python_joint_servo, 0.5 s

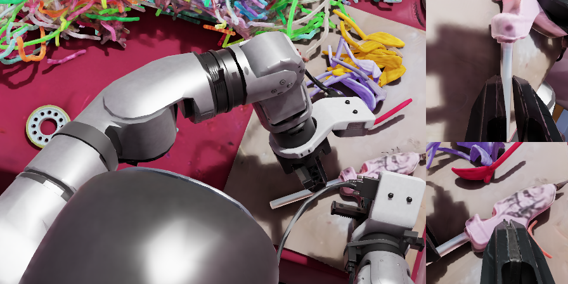R joints 13 -14 1 -40 17 54 -1, 243 -161 41, 78 12 -62, 15 -99 0, 0. L joints -78 6 -65 48 -79 73 -16, 221 -93 29, -30 -51 -81, -62 -53 57, 9. Camera 64 -12 775, 21 8 -97, 35 -94 0
right.servo_j([0.218, -0.237, 0.024, -0.702, 0.290, 0.936, -0.012])
right.gripper.move(0.000)
left.servo_j([-1.368, 0.099, -1.134, 0.842, -1.382, 1.268, -0.277])
left.gripper.move(0.009)

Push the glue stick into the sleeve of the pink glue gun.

right.servo_j([0.237, -0.240, 0.029, -0.680, 0.302, 1.006, -0.014])
left.servo_j([-1.377, 0.089, -1.155, 0.864, -1.378, 1.251, -0.300])
left.gripper.move(0.021)
